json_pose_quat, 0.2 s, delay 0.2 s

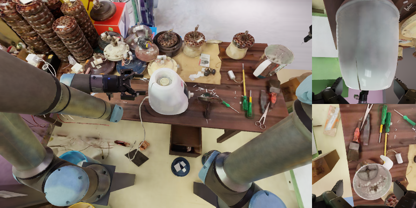R 607 -564 296, 12 10 -99, 9 99 12, 88. L 420 114 206, 24 -94 -25, 97 24 0, 88. Camera 66 -9 756, 43 10 -90, 11 -99 -6
{"right": {"position": [0.607, -0.564, 0.296], "rotation": [0.058, 0.048, 0.996, 0.055], "gripper": 0.088}, "left": {"position": [0.420, 0.114, 0.206], "rotation": [0.482, 0.487, 0.624, -0.375], "gripper": 0.088}}

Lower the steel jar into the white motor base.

{"right": {"position": [0.664, -0.594, 0.200], "rotation": [0.000, 0.052, 0.997, 0.061]}, "left": {"rotation": [0.482, 0.488, 0.624, -0.375]}}
